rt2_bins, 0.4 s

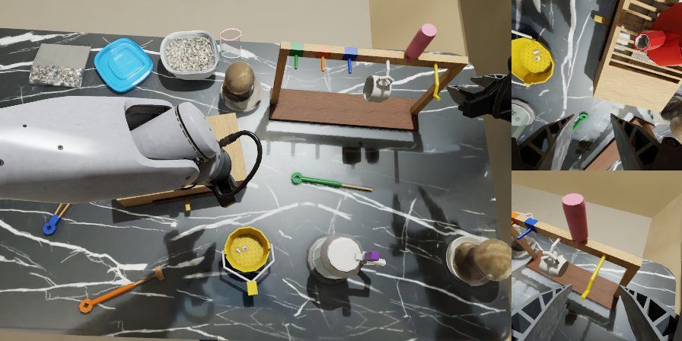R 522 -377 278, 66 27 -70, 38 -93 0, 49. L 374 30 179, 15 -25 -96, 88 47 2, 38. Camera 164 3 854, 30 -3 -95, 3 -100 4

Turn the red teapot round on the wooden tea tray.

0 128 128 128 128 128 128 101 162 152 135 129 130 185 139
